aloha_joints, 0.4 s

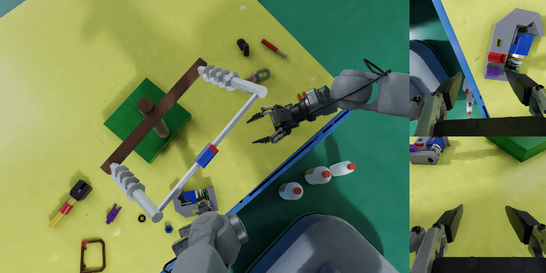R joints -13 30 -49 86 50 -6 -31, 509 -143 47, 34 69 -64, 89 -45 -1, 65. L joints -56 -75 124 -106 115 -21 -19, 408 119 69, 5 -7 -100, 96 -27 6, 64. Camera 463 91 957, 14 -13 -98, -67 -74 0
[-0.984, -1.315, 2.167, -1.857, 2.008, -0.374, -0.337, 0.64, -0.235, 0.515, -0.852, 1.504, 0.869, -0.113, -0.548, 0.64]

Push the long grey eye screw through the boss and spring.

[-0.950, -1.332, 2.136, -1.770, 2.156, -0.342, -0.473, 0.64, -0.182, 0.508, -0.846, 1.386, 0.850, -0.101, -0.674, 0.63]
